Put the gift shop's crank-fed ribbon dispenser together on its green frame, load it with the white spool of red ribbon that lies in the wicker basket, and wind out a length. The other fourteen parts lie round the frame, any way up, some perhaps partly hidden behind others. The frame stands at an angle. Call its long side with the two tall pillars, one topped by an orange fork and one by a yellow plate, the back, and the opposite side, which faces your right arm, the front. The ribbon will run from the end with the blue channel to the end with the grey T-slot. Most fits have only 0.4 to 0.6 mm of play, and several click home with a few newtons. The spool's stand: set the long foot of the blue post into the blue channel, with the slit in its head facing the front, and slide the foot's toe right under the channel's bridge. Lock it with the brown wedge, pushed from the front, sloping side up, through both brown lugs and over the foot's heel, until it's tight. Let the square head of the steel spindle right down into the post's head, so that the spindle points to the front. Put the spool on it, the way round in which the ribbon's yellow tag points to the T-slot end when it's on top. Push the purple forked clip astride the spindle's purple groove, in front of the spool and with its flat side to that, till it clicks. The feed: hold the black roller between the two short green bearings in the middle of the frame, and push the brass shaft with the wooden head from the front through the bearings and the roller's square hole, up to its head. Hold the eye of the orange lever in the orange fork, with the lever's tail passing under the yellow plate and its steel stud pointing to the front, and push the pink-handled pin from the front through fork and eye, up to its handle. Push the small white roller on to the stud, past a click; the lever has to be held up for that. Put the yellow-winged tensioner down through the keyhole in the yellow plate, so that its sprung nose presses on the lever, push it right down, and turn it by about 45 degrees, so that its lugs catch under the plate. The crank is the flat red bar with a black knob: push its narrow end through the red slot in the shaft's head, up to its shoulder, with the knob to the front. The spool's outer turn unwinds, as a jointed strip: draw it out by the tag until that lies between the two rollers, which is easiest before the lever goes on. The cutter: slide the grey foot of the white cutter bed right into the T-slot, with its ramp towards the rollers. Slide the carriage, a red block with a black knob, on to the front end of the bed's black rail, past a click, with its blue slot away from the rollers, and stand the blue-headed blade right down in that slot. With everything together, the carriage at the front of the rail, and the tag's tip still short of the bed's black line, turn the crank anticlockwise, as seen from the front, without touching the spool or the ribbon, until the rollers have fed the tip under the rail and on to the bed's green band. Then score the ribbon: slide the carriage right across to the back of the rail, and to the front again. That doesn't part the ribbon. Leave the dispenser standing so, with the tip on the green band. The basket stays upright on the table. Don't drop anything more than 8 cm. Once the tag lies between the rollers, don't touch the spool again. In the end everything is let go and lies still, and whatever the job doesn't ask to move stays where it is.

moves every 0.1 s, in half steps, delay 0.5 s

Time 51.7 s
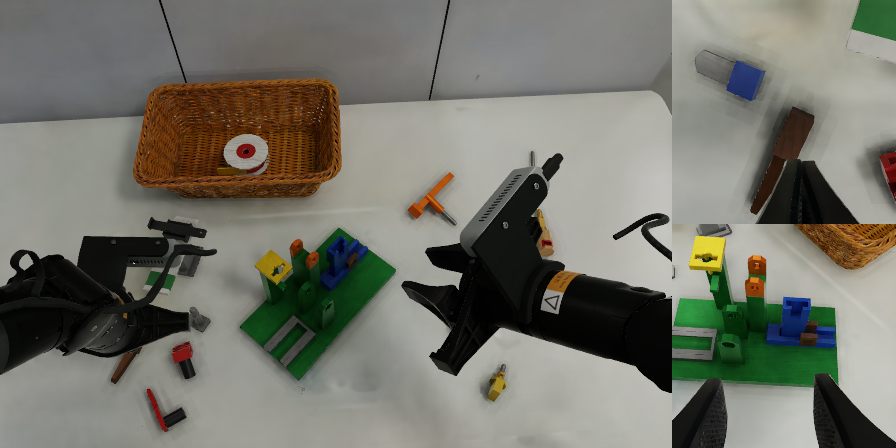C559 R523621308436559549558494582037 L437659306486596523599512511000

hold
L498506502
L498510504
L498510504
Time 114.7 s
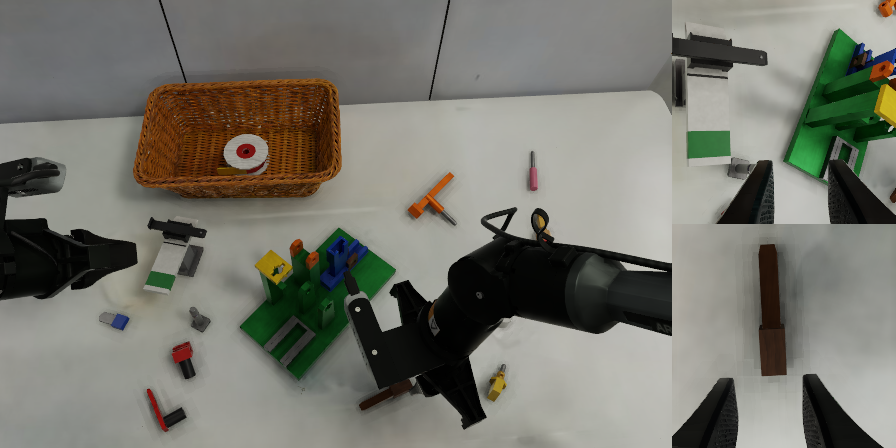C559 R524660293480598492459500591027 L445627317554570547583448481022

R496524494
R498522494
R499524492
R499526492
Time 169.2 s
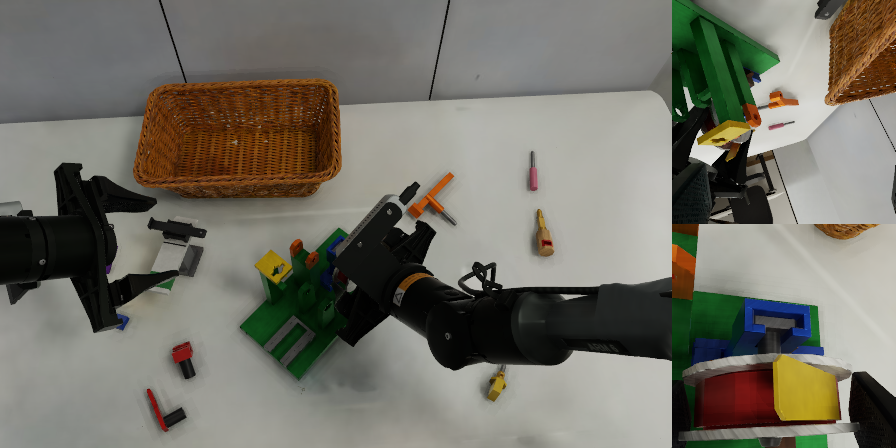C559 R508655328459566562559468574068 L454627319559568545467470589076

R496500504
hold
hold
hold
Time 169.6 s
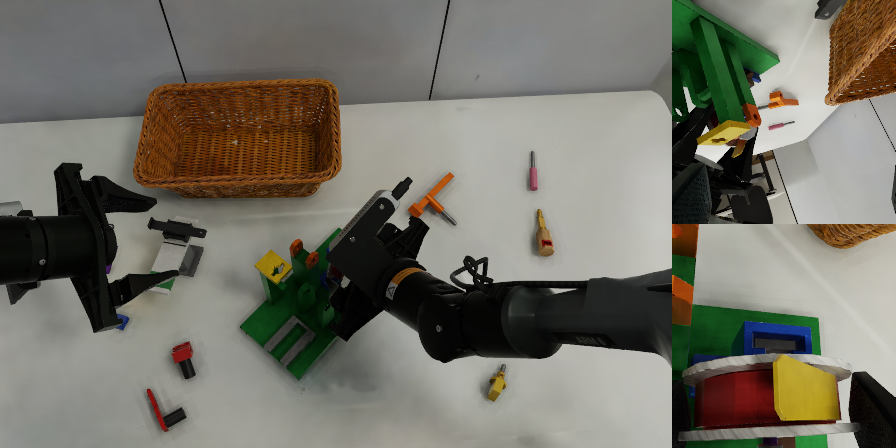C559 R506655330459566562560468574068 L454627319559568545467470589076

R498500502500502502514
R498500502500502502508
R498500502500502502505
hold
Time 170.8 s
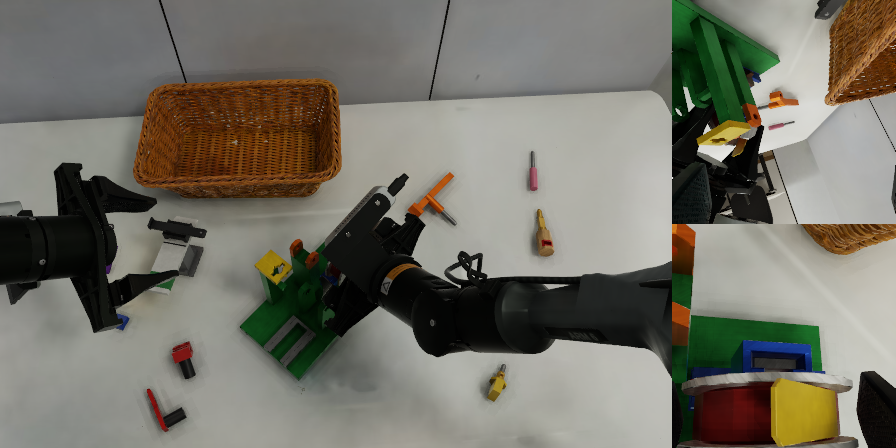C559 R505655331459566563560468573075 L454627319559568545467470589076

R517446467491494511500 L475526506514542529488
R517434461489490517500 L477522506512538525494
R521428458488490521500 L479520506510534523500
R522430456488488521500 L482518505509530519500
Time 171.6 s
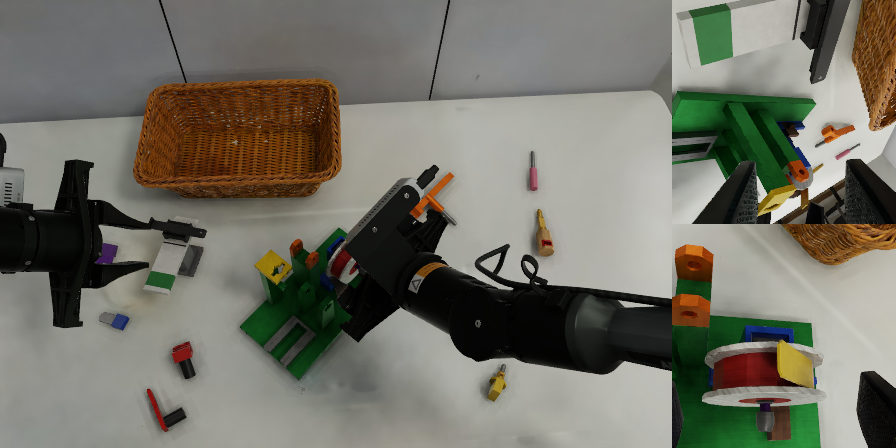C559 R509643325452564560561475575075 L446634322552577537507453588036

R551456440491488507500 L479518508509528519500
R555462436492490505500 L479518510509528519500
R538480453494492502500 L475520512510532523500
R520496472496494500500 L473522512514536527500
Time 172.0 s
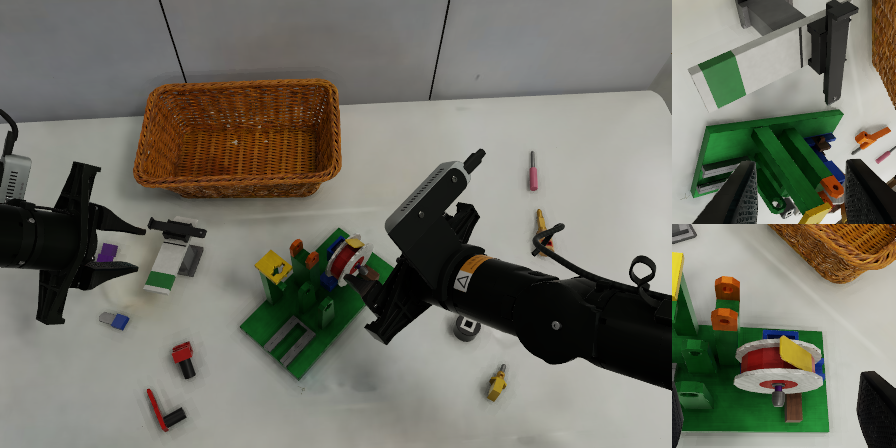C559 R513630319442560555560487579075 L443637322549581533525450583036

R509506485 L471524514516538529500
R505506488 L469526516516538531500
R503504490 L467526517516538531500
R503504490 L467526517516538531500
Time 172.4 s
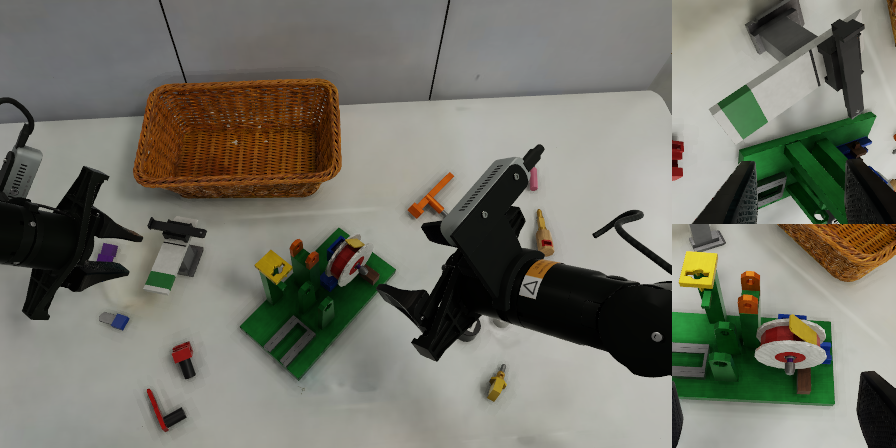C559 R520621311436558550558493581075 L440640323546584529543450575036

R503504492 L468526518516540529500
R502502494 L470524518518540530500
L470524518518540530500
L468526518516540531500
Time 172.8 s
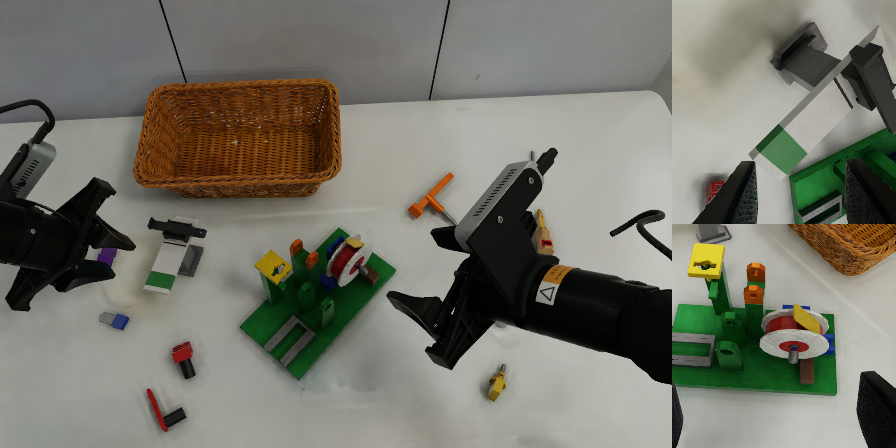C559 R522621309436559549557494582075 L435644324538588527564453561036

L469530514514540531500
L471532512514540531500
L471532512514540531500
L471530512514538529500
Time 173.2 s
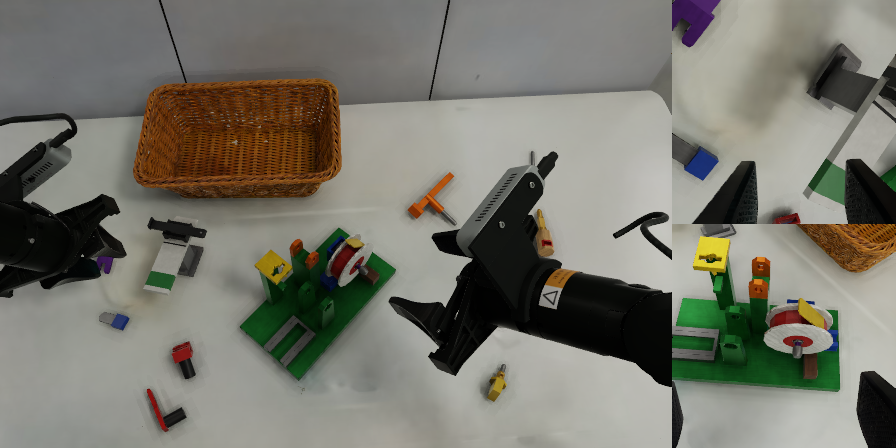C559 R522621308435559548556494583075 L430648326530591528582461541036

L481522509510526521500
L481520507509524519500
L481520507509522519500
L481520507509524519500
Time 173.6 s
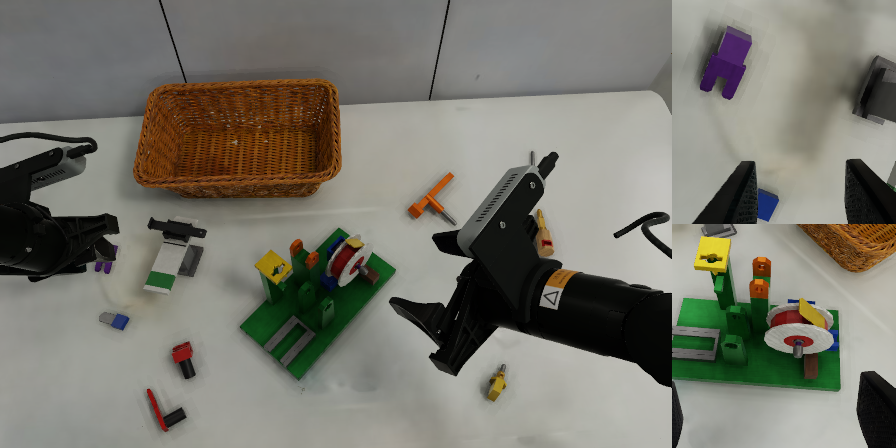C559 R522621308435559548556494583075 L424651328521593530595473518036

L486516505505516512500
L488514505503514510500
L488514505503514510500
L486516505505516512500
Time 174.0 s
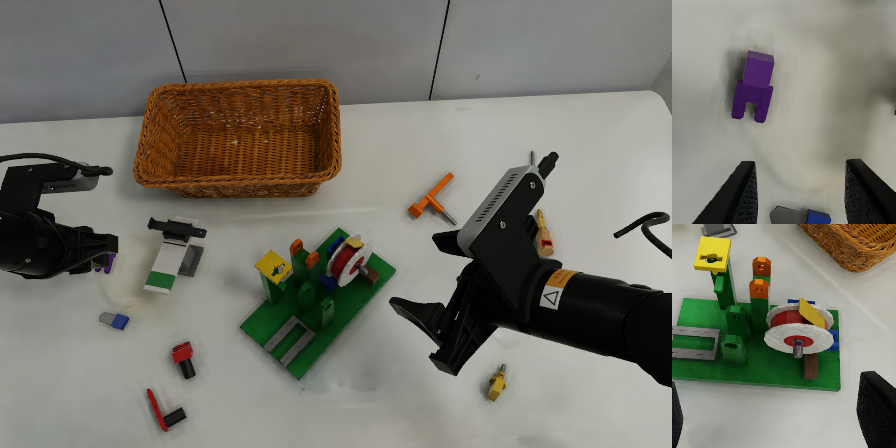C559 R522621308435559548556494583075 L421654330514593534599484501036

L486516505507516515500
L488514505505512510500
L494510504504506506500
L498506504
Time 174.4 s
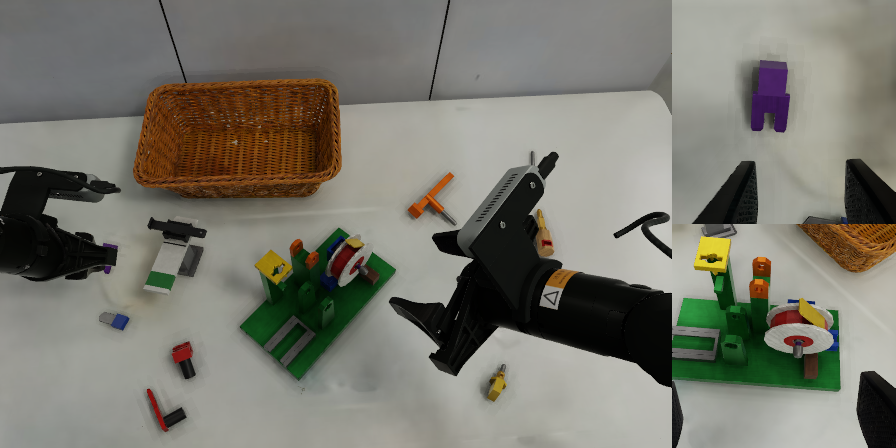C559 R522621308435559548556494583075 L419656331511593536599492489036

L500506502
L500506502
L500506502
L500504500
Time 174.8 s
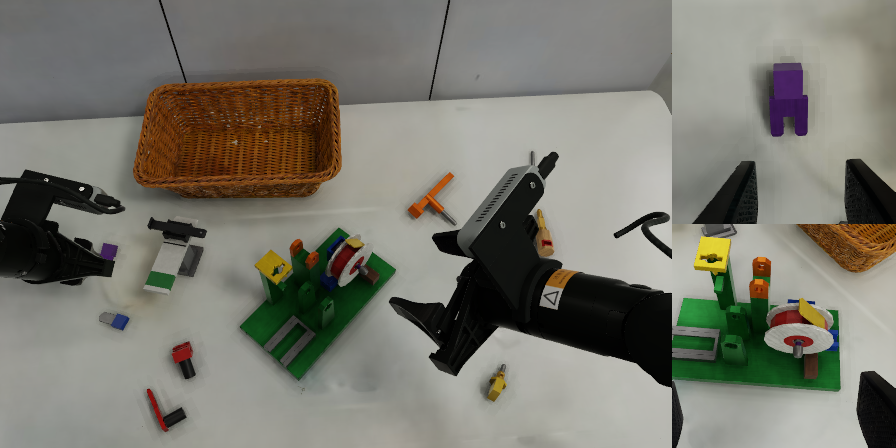C559 R522621308435559548556494583075 L417658331508592538598500480036

hold
hold
hold
L501518508
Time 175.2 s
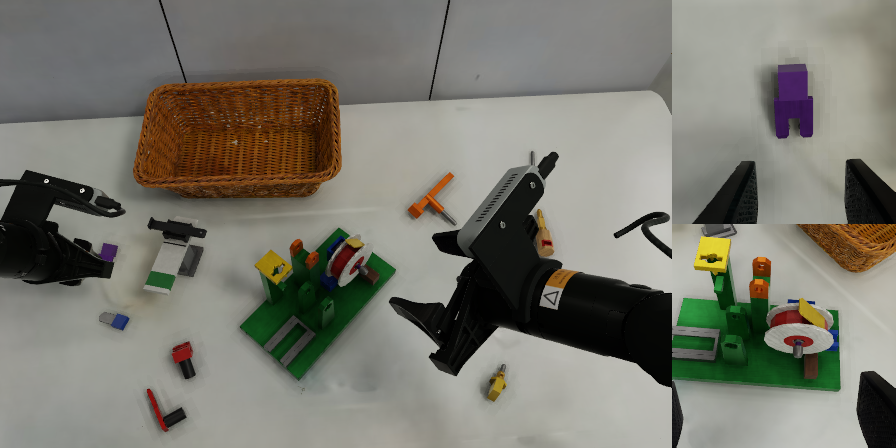C559 R522621308435559548556494583075 L417658331507592538598501479036

L503534514
L503532516502502500500
L505528516
L507524517
L507522515
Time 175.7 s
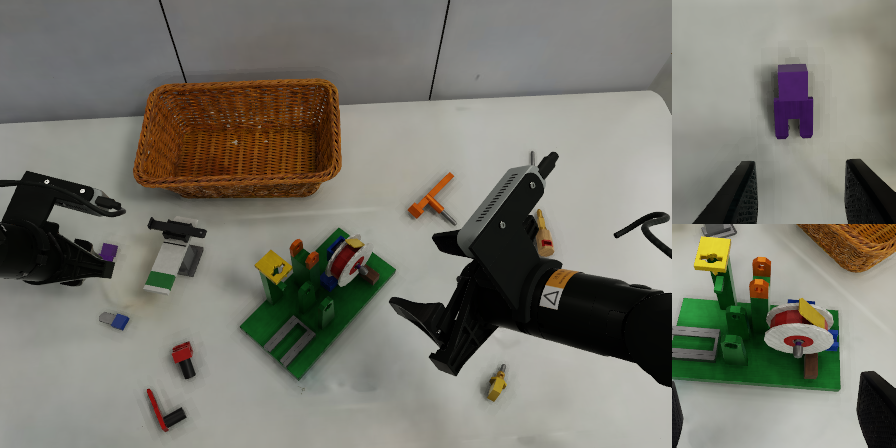C559 R522621308435559548556494583075 L417659331507592538598500480036

L507518513
L505510510
L505508510
L505508512
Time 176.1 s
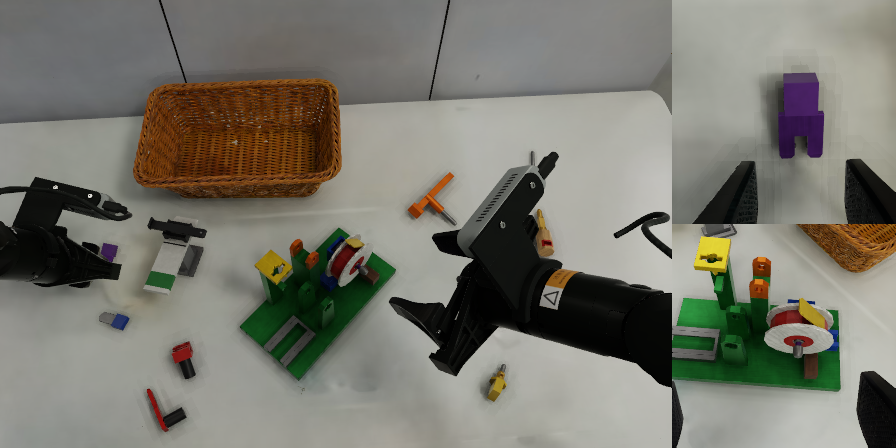C559 R522621308435559548556494583075 L417665333508592538598500481036

L505510514
L505510514
L503504514
L503496512
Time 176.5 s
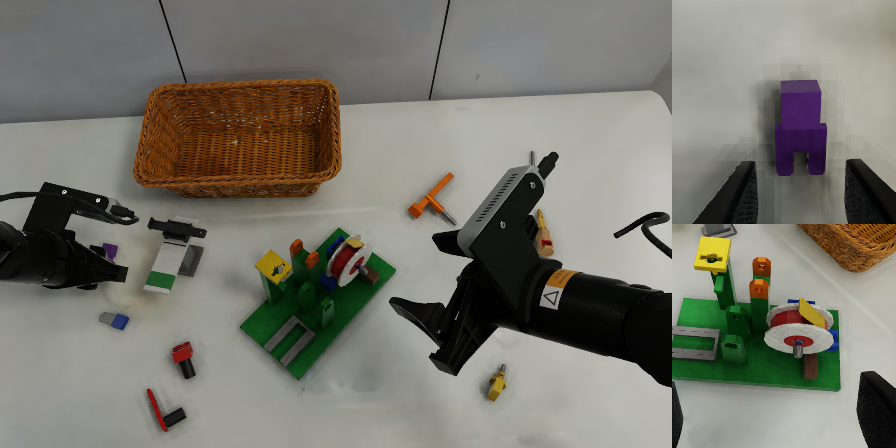C559 R522621308435559548556494583075 L417668334508592538598500481036

L503494512
L503492510
L503492510
L503492510
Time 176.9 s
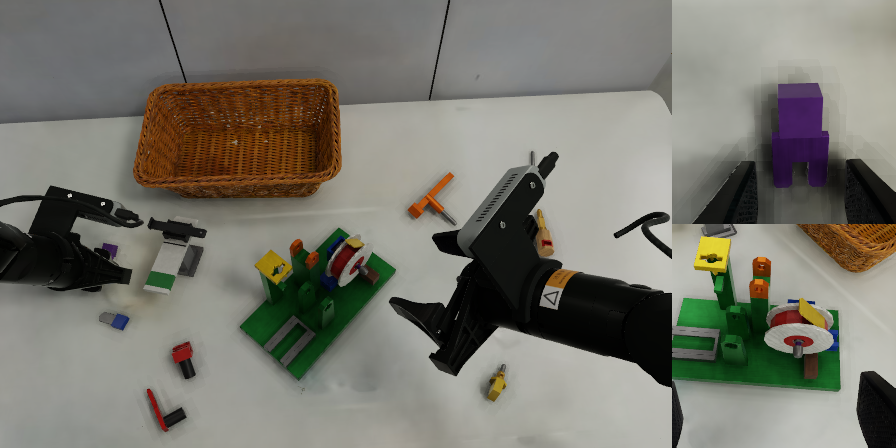C559 R522621308435559548556494583075 L418671335508592537598500481036

L503494508
L502496506
hold
hold
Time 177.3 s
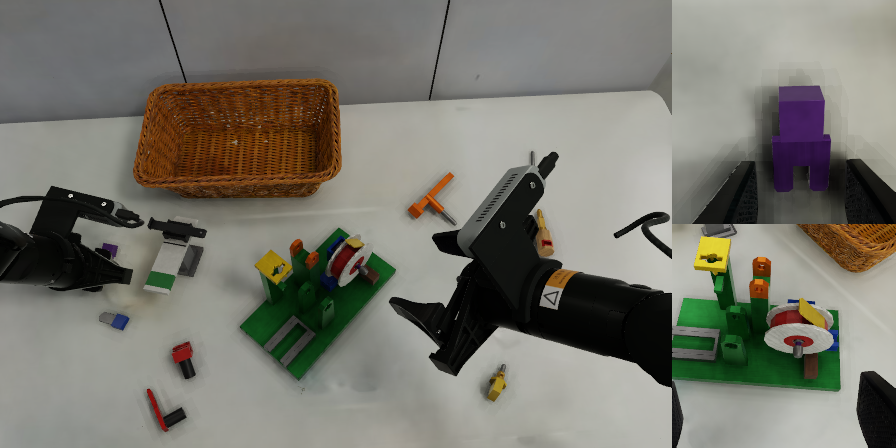C559 R522621308435559548556494583075 L418671335508592538598500481036

hold
hold
L500500498500500498464
L500500498500500498464
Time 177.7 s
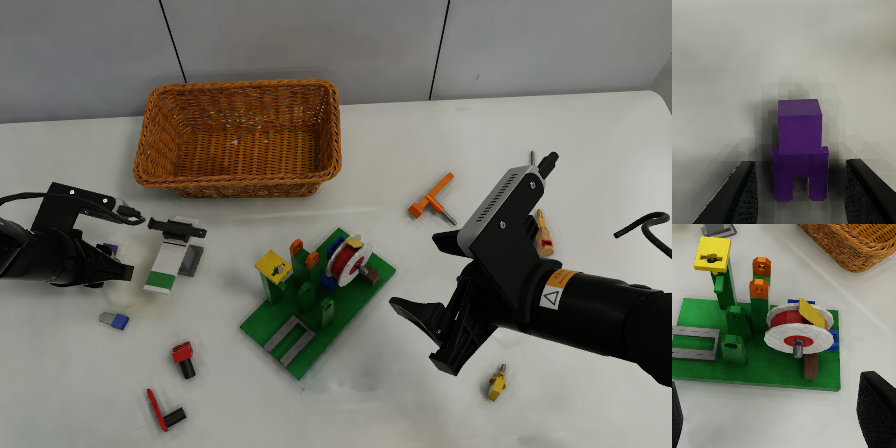C559 R522621308435559548556494583075 L418671336508592539598500480036

L500500498500500500478
L500500498500498500479
L500502498500498498479
L500500498500500500479
R486504503500486494486 L498480498
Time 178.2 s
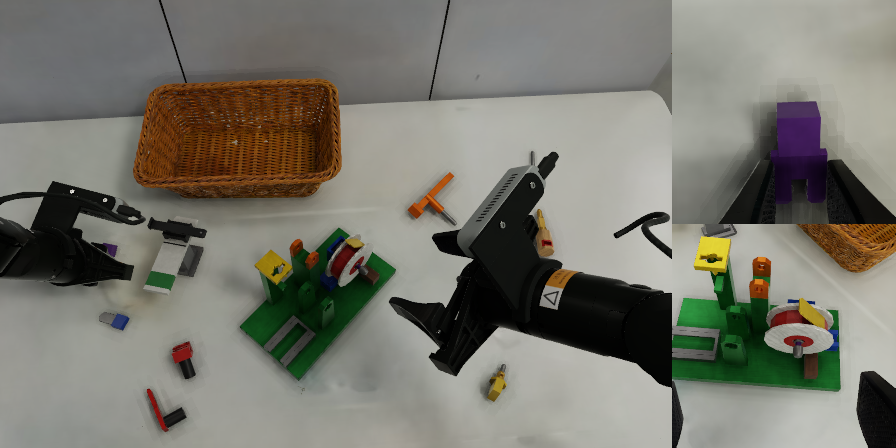C559 R522621308435559548556494583075 L418670336508592539598501479021

R472508504503472490486 L498462498
R455508506505458486480 L496446494505504514490
R445504508507452489486 L493440491512506525490
R443500509507450489485 L498440494522510532490
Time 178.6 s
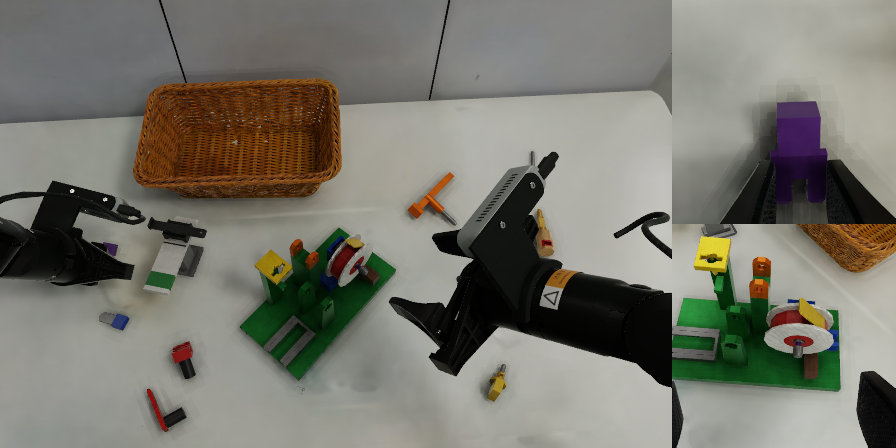C559 R522621308435559548556494583075 L418670337508592539598500479021

R443498509509450491491 L504442496528514532490
R443498509507450491500 L518442503534518527490
R443500509507450491500 L531442509538522521490
R443502507507450491500 L547442510539526515490
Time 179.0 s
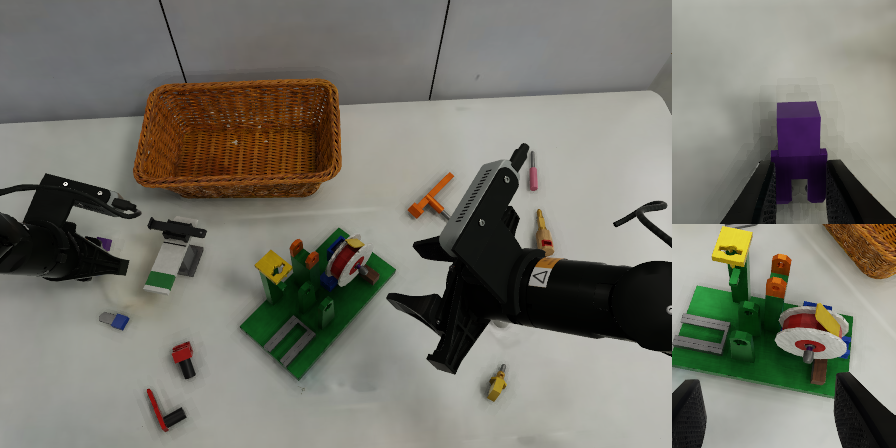C559 R519623309432563539543490590052 L417665336505591540598504479021

R444504503507448491500 L557444509539530511490
R448506504507448489500 L570446506536534503490
R448508504507448489500 L580450504534536497490
R466506501505464492500 L564466503522526496490
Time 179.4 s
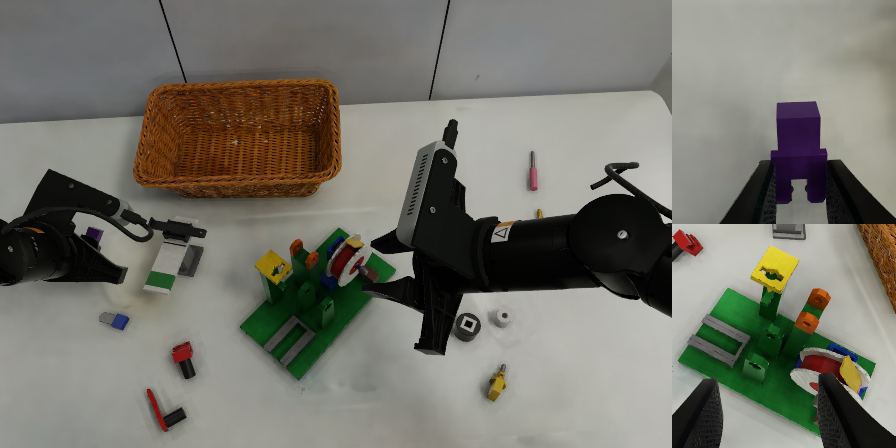C559 R510623311428566523516484597041 L419655335494585553593523473021

R466508499505464492500 L568470499521528494490
R464510499505460490500 L575470494521528490490
R468508499505466492500 L567476493519526489490
R466510497505464492500 L573476490517528489490
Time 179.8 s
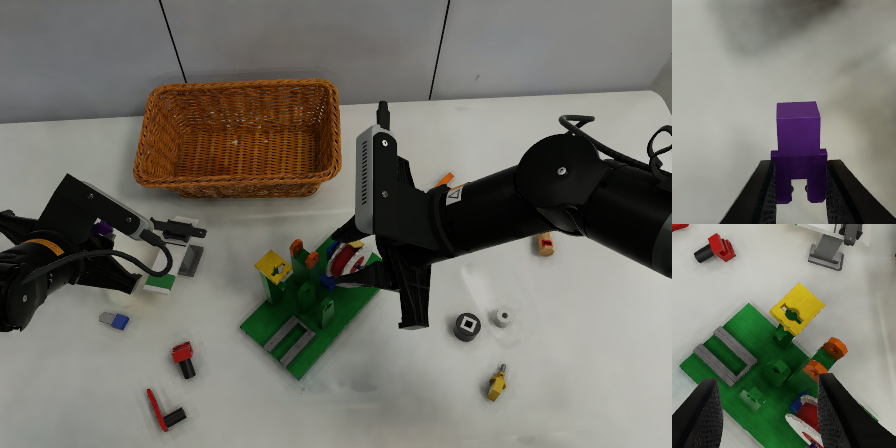C559 R502623313428569506490481598041 L427647335499573569587535465021

R464510499505462490500 L581476486515530487490
R468508499505466492500 L571478486513528489490
R480506496502478494500 L576478480513530487490
R491506493500488496500 L580480472511532485490
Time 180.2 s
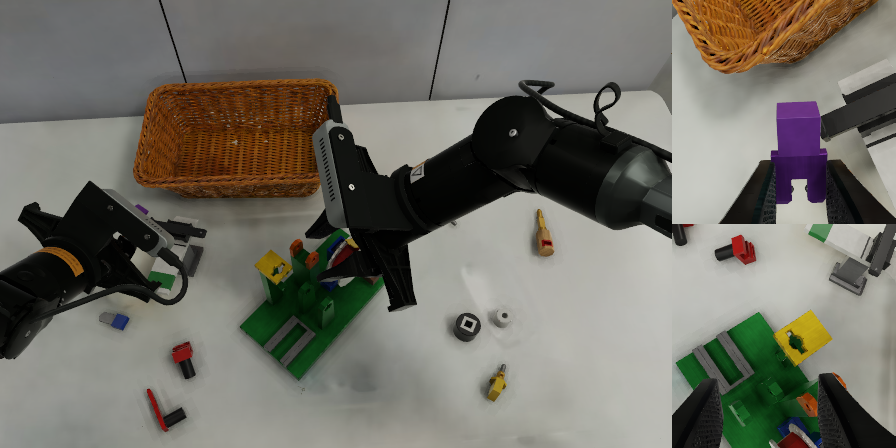C559 R497624314431572495471479593041 L438643335512565575582537456021

R492504495500492498500 L572480474509528485490
R494504496 L575480466507530485490
R494504496 L578482458507532483490
R494504496 L571484460505530484490
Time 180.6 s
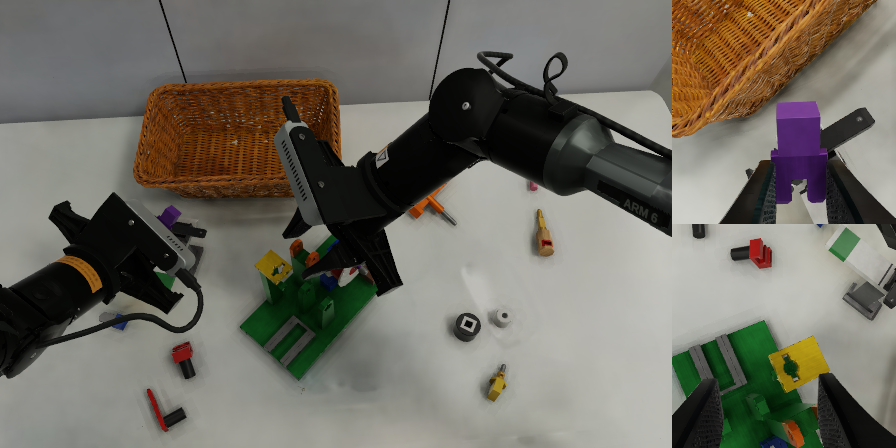C559 R492625315436575485455478586041 L448640333526559577577536447021

R494502496 L570484453503530482490
R496500498 L566484451501530482490
L564486449501528484490
L545488463501520488490
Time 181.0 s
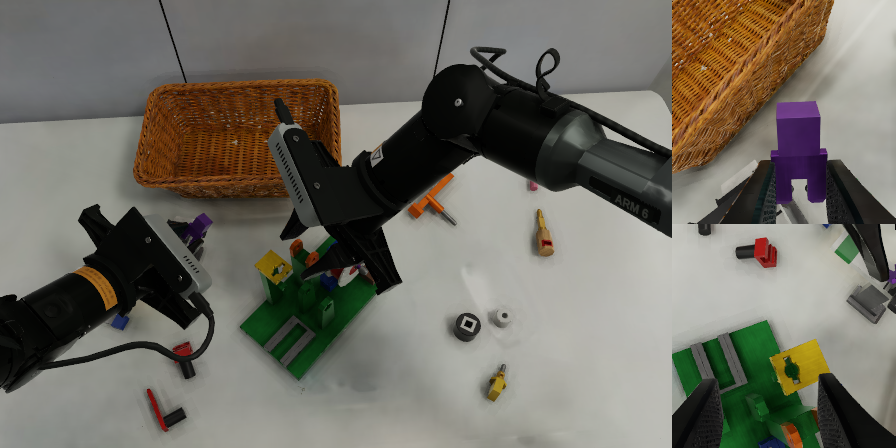C559 R492625315437576484452478585041 L459638329542553574570533437021

L537488467501518490490
L532490471499516490490
L533490469499516490490
L528492470499514490490
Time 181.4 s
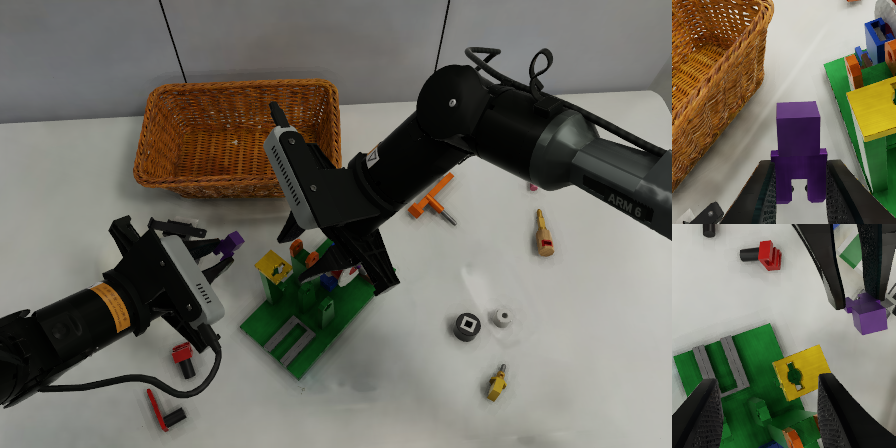C559 R491625315437576483451479584041 L470637322557548567562528427021

L526492474499512492490
L522492476501510492490
L522492478500510494490
L520494478500510494490
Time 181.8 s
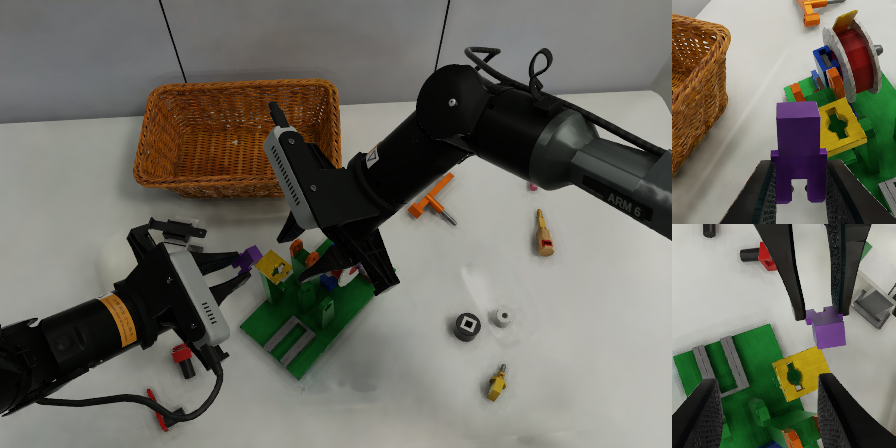C559 R491625315437576483451478584041 L475636317564546561557526422021

L520492480500510494490
L517494483498508494490
L513494487498506494490
L511494491500504496490
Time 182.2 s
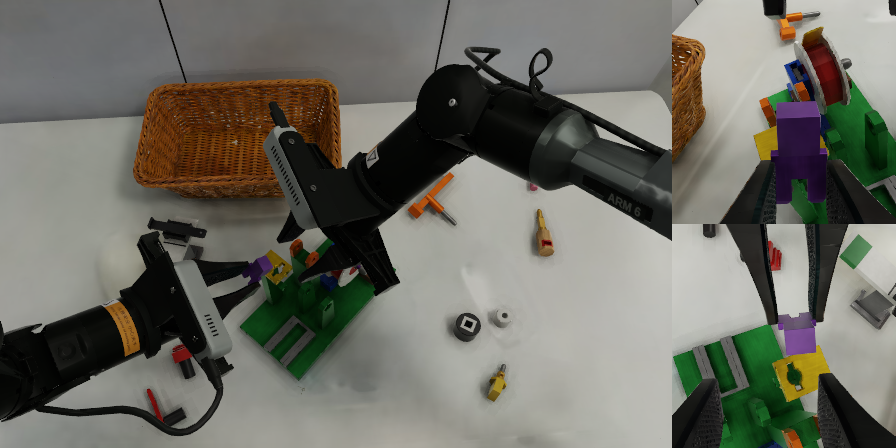C559 R491625315437576483451478584041 L478635314569545558553523419021

L509494491
L507496493
L507496493
L504496494
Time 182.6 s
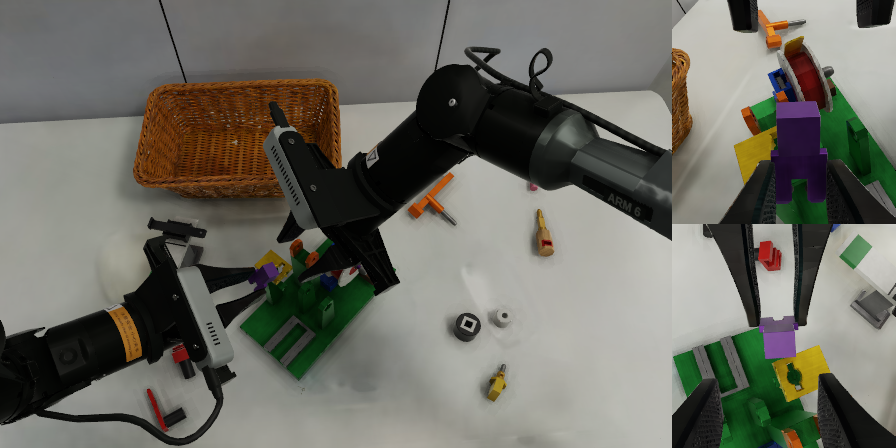C559 R491625315437576483451478584041 L479635313571544555551522417021

L504496496
hold
hold
hold
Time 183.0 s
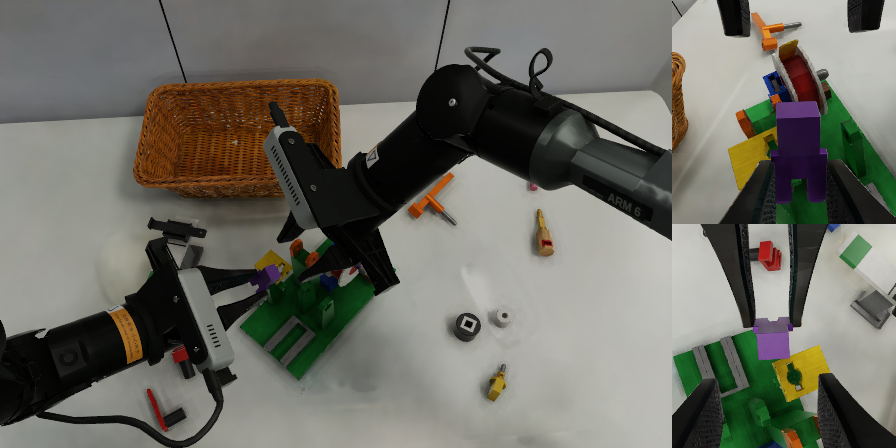C559 R491625315437576483451478584041 L480635312572543555550522416021

hold
R490514495
R483524493498498502500
R483524493
